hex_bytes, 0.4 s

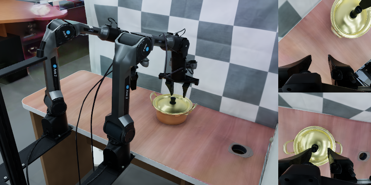R 167 541 982, 8 99 10, 90 -3 -43, 49. L -29 545 1065, 17 99 1, 28 -4 -96, 52. Camera 666, 0 48 88, 100 -1 0

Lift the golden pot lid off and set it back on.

80077380283F7E37F471F79F7A17EA8397F872E6EA
